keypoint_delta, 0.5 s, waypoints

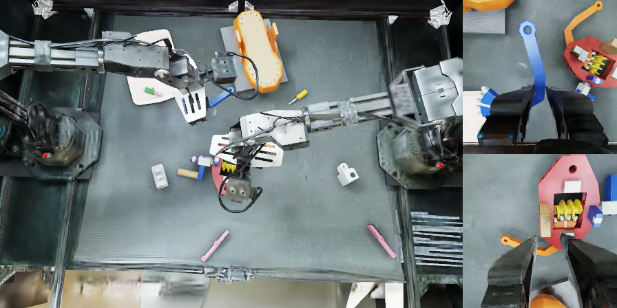R 41 822 225, 1 100 0, -98 1 20, 25. L -60 785 349, 30 95 6, 25 -2 -97, 13. Camera 937, 1 96 28, 100 -1 0

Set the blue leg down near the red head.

R500500500505500499496500501 L542570518438511501443510476
